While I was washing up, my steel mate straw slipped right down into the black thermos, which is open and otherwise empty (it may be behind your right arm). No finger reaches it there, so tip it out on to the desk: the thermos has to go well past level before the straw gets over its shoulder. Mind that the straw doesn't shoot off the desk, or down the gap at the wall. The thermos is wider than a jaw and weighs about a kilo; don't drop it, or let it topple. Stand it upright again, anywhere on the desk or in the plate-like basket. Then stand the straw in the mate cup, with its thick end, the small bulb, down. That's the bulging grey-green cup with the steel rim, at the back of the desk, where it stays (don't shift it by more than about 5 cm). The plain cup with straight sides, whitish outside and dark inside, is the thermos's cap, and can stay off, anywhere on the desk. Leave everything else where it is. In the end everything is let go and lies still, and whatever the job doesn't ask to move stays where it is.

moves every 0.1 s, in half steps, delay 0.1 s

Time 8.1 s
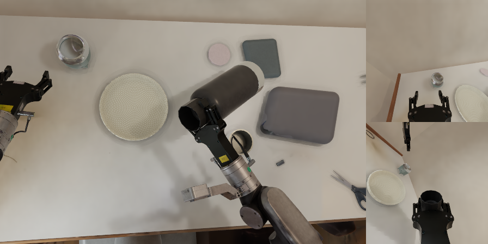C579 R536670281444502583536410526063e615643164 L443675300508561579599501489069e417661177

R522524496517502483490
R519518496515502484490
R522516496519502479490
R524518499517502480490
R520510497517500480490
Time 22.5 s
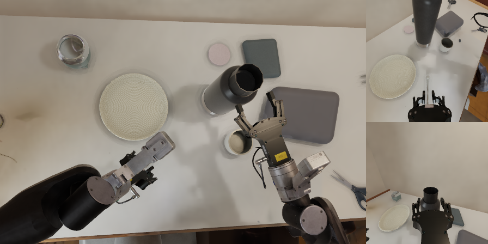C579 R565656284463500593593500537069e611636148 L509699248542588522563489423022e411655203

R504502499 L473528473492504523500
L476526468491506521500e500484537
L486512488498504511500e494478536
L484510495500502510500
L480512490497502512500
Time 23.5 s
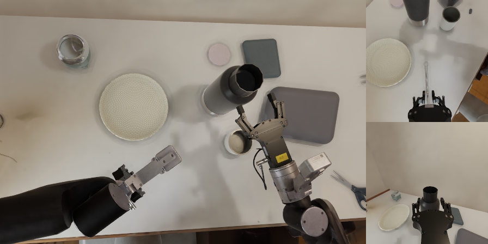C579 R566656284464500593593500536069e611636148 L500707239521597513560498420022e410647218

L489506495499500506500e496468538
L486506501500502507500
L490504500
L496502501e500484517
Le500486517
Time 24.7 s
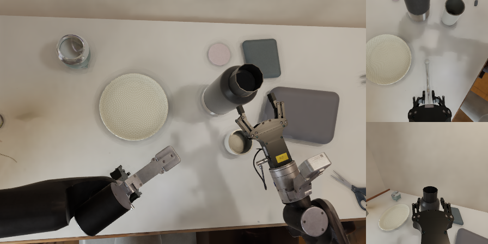C579 R566656284464500593593500536069e611636148 L499709239517598512560500420022e410641225

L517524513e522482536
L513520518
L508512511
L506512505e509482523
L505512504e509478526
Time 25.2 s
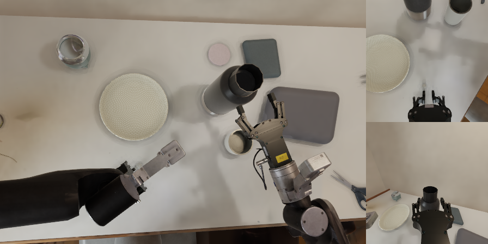C579 R566656284464500593593500536069e611636148 L502714241517598511561499420022e414640229

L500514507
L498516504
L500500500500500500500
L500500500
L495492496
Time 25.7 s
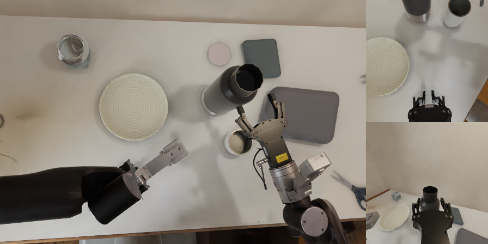C579 R566656284464500593593500536069e611636148 L503714242518598512560499420020e415637232

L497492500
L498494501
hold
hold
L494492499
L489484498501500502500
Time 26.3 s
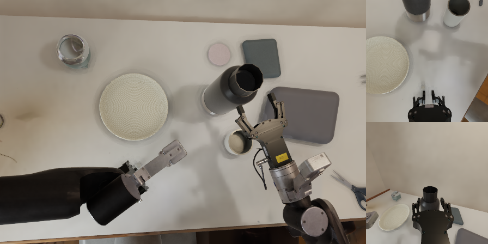C579 R566656284464500593593500536069e611636148 L503713241518598512560499420021e414636232

L463484487498502507500
L442488478494504509500e468454511
L449494485496504508500e473452514
L451496491499502508500
L454498484496502508500
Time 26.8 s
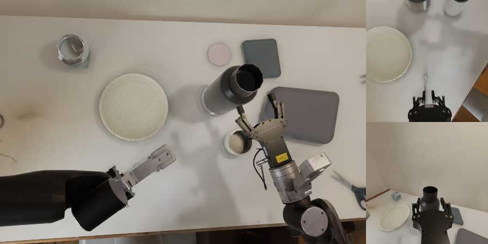C579 R566656284464500593593500536069e611636148 L493711238512599508559500419021e409630233

L455500483496502508500
L470500490e489470508
L482510493500502503500e497474512
L487516502
L493518500
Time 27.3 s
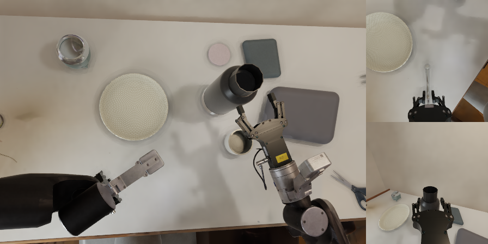C579 R566656284464500593593500536069e611636148 L485712235508599506557500418021e405625234

L496516498
L497516500e509496508
L500516500e510496510
L501510504
L501508502
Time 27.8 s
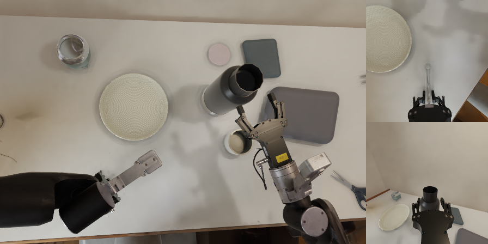C579 R566656284464500593593500536069e611636148 L484716235508600506557500418021e406625234

L501510502
L502508499498500501479
L502506499498500501479
L502504499500500500488
L500504500500500500494
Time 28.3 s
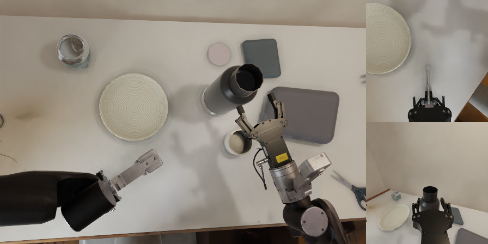C579 R566656284464500593593500536069e611636148 L485717235508600506557500418007e407625234

L500504500500500500494
L499504498500500500494
L499504498
L499504498
L499504498
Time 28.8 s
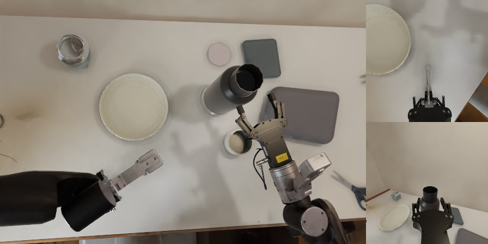C579 R566656284464500593593500536069e611636148 L485717235508599506557500418007e407625234

L497504500
L497504500
L497504500
L497504500
L497504500
L497504500
L497504500
L497504500
L497496500
L497488500
L500472510503502500494
L505460524506506501494
L509456546513514501494
L513456562518520501494
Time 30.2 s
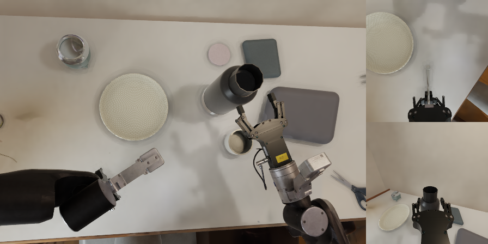C579 R566656284464500593593500536069e611636148 L485712238507599508554503416007e406622236

L514464569520524503494e518456531
L516470573520526503494e522454533
L508480558515520504494
L509480556516522505494
L509476563519528506494
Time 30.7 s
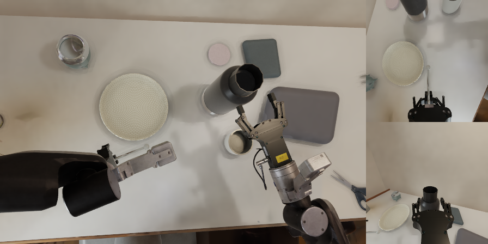C579 R566656284464500593593500536069e611636148 L488704253508597521536517408007e410613242

L507482544512518503494e522448526
L504484539512518506494e528436529
L503476555518530511494
L505474561521534512494
L503476555518532511494
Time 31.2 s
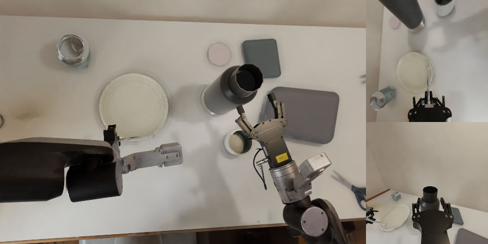C579 R566656284464500593593500536069e611636148 L490699265508594533513531406007e415602247

L499478550516532515494e544418520
L498478551517532517494e551410519
L496476555519534519494
L491480549516532518494
L488482548517530520494
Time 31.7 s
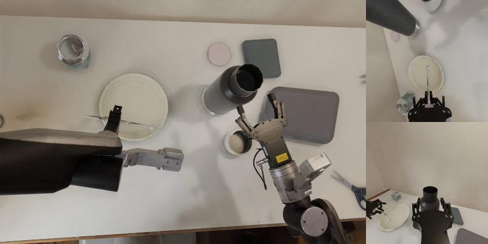C579 R566656284464500593593500536069e611636148 L490694277507590543481544412007e425586251

L487484547517530520494
L485486543515530521494
L481486546515528524494
L480486547516526525494e527476500
L478486548516526525494e519486499
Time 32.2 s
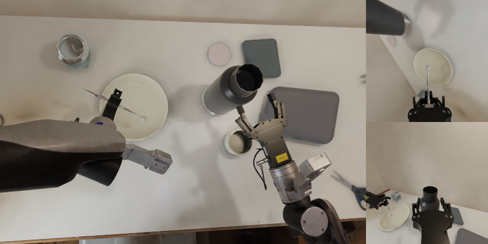C579 R566656284464500593593500536069e611636148 L486691288504584554450548428007e434575251

L474488546513524525494
L474486549514526527494
L471482551517524530494e522486499
L467482554517522530494e494506502
L466484552516520528494
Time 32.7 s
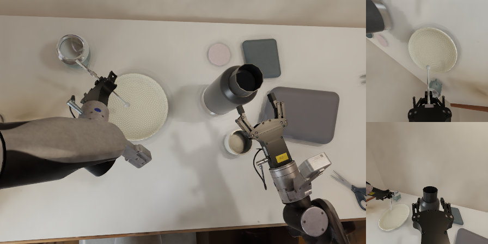C579 R566656284464500593593500536069e611636148 L480687300498576565425541449007e440571250

L462482553516518528494
L461472556516516528494e467514499
L460464557517514527494e463512497
L460454557517514527494
L460446557518514529494
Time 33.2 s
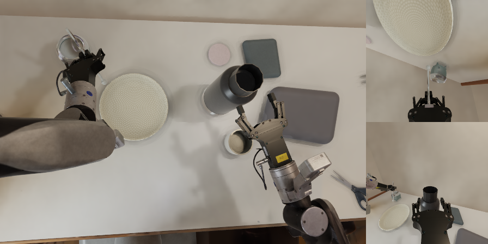C579 R566656284464500593593500536069e611636148 L472681313492565575410527467007e434574250

L459444562521514529494
L459452560521512529494
L466474542515508521494
L479490525509504513494
L485496516504502509494
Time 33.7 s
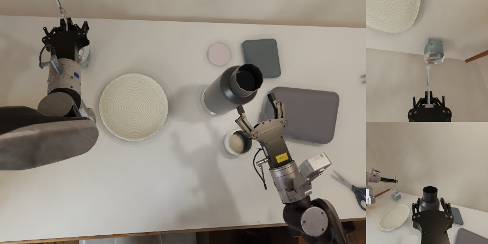C579 R566656284464500593593500536069e611636148 L463669328488548587402508482007e428575249

L488498514503502508494e480518500
L488496514505502506494e476522498
L490500507
L493500508504500505494
L494498512505502506494
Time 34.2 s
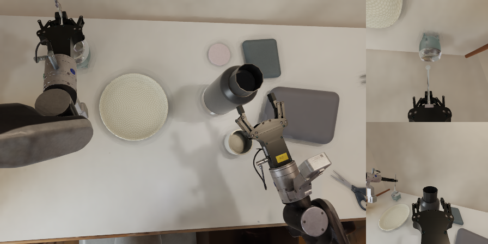C579 R566656284464500593593500536069e611636148 L461668330487544589401503484007e425578249

L494498512505504506494e473528497
L496498508e469526495
L490506500
hold
hold
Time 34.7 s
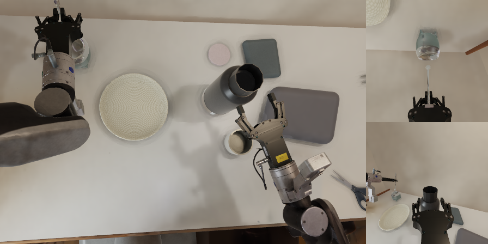C579 R566656284464500593593500536069e611636148 L460668332487542590401500486007e422582249

hold
L499516498
L499532498
L501554494
L501558494e485566503
L501554492e478570497
L492540493
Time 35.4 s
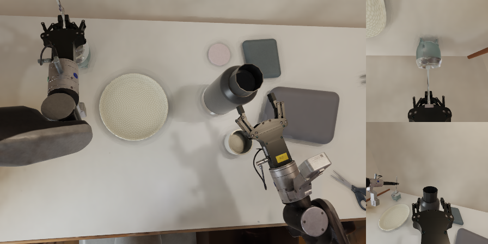C579 R566656284464500593593500536069e611636148 L460677332487541590401499487007e422590250

L498530497
L500524500
L503524498e481544491
L503522498e476546488
L492524496
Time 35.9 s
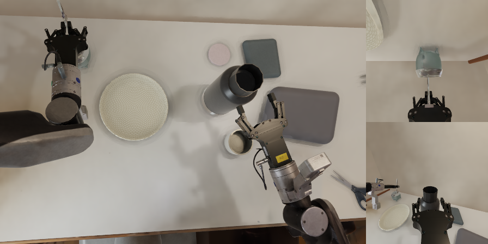C579 R566656284464500593593500536069e611636148 L460683331487541590401499486007e419599249

L498516497
L500512500
L501514502e489528491
L503514500e487532489
L495512496
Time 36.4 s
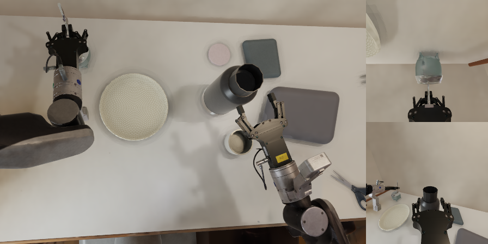C579 R566656284464500593593500536069e611636148 L460687331487541590401500486007e417605248

L499504498
hold
hold
L500500500500498500535
L500500500500498500535
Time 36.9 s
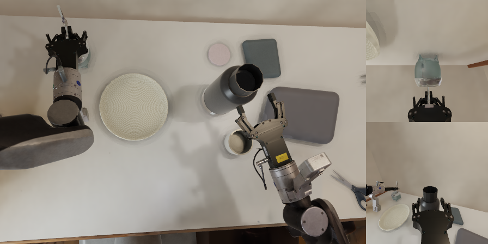C579 R566656284464500593593500536069e611636148 L459688331487542590401500485009e416607247

L503498498500500500529
L502498493500500500510
L505488476e484500492
L505480466e477496489
L505484466
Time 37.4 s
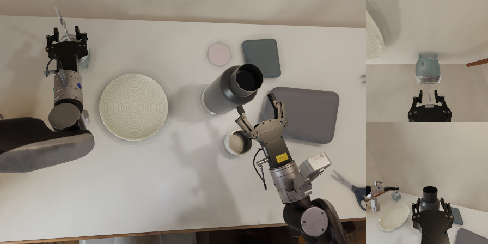C579 R566656284464500593593500536069e611636148 L460686328486541590401499485041e415606246

L504486475
L501488484
L501492487
L501492487
L502492486
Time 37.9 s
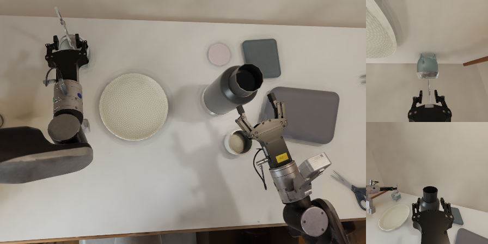C579 R566656284464500593593500536069e611636148 L461684323486542590401500485041e413605245

L501492487
L502492489e488502494
L502492489e487502492
L500498490
L501498494
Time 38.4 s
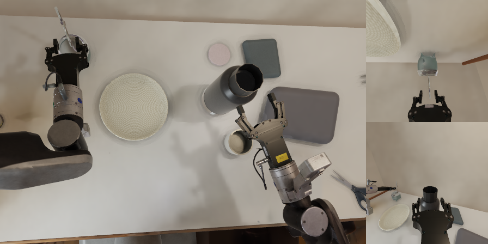C579 R566656284464500593593500536069e611636148 L461682320486541590401500485041e411605245

L499500498
hold
hold
hold
hold
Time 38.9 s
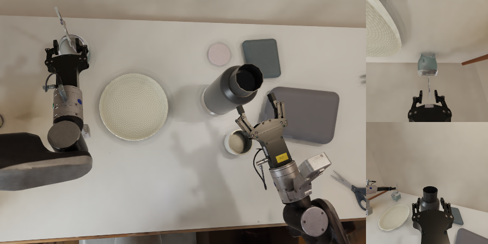C579 R566656284464500593593500536069e611636148 L461682320486542590401500485041e411605244

hold
hold
hold
hold
hold
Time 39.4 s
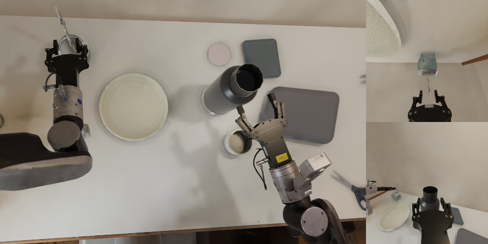C579 R566656284464500593593500536069e611636148 L461682320486542590401500485041e411605244

hold
hold
hold
hold
hold
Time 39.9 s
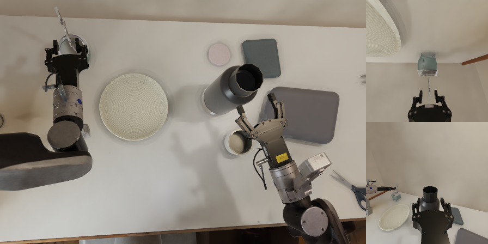C579 R566656284464500593593500536069e611636148 L461682320486542590401500485041e411605244

done
